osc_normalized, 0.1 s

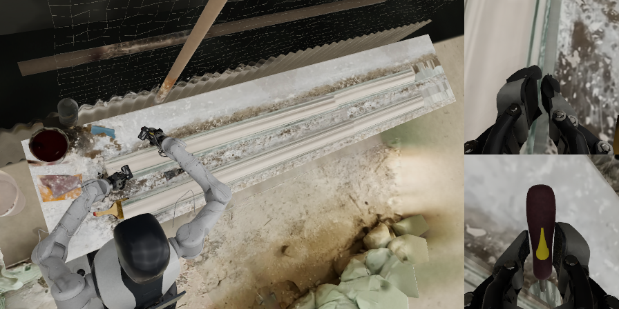R 565 -337 59, 62 20 -76, 62 -71 32, 25. L 378 -148 36, 9 -77 -63, -99 -12 0, 0. Camera 210 155 1956, 5 -43 -90, -36 -85 39

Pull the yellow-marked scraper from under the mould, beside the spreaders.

[0.011, 0.013, 0.006, 0.001, -0.012, -0.005, 1.00, 0.000, 0.000, 0.000, 0.000, 0.000, 0.000, 1.00]
